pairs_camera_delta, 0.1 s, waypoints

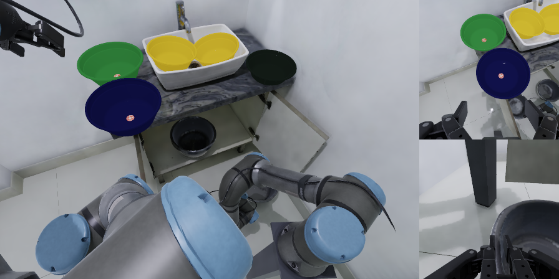R -38 513 1309, -74 65 14, -52 -70 49, 16. L -391 -204 521, -5 10 99, 100 -1 5, 88. Camera 1555, 3 -58 -82

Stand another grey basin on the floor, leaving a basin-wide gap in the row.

R: position x=-63 y=+18 z=-1 rotation rx=+1.2 ry=-6.0 rz=-7.0 grip=-16 | L: grip=+1
